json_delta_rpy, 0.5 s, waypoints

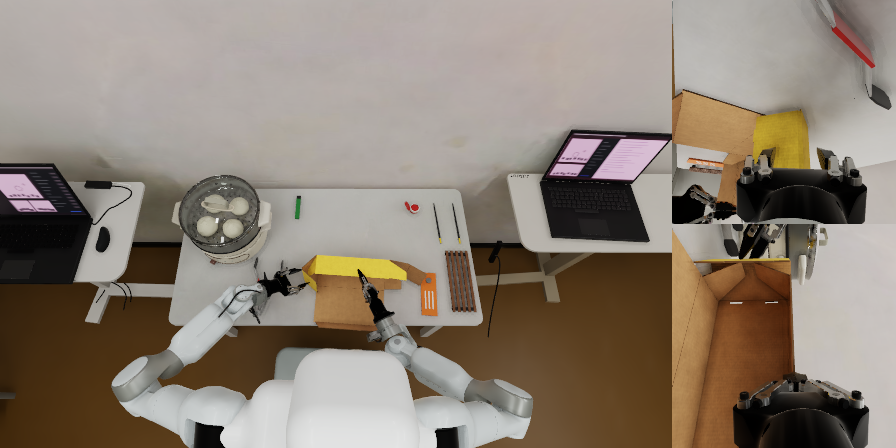R 477 -87 144, 89 45 0, 0 -1 100, 3. L 472 119 71, 45 -68 -58, 84 55 0, 59. Camera 58 -16 1413, 43 1 -90, 3 -100 0

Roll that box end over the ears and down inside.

{"right": {"position": {"x": 0.0, "y": -0.1, "z": 0.0}, "rotation": {"roll": 0.0, "pitch": 0.1, "yaw": 0.1}, "grip": 0.00}, "left": {"position": {"x": -2.4, "y": -14.9, "z": 1.7}, "rotation": {"roll": -0.5, "pitch": -0.1, "yaw": 2.7}, "grip": 0.67}}
